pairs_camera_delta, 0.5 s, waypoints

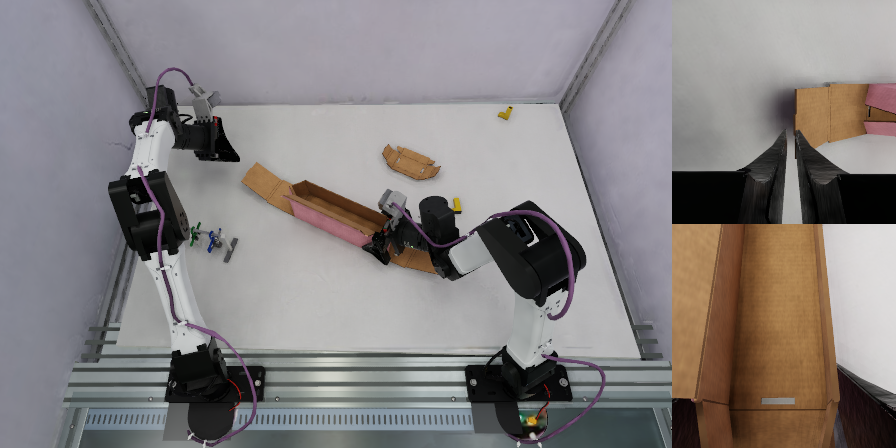R 89 23 1051, -81 -20 55, 48 -77 42, 77. L -251 -169 1095, 67 -6 74, 74 10 -67, 6. Camera 946, -4 -50 -87

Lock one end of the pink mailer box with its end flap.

R: position x=+1 y=+1 z=+2 rotation rx=-0.7 ry=+1.5 rz=-0.8 grip=-5 | L: position x=+2 y=+16 z=+22 rotation rx=-1.0 ry=-0.2 rz=-0.1 grip=-1
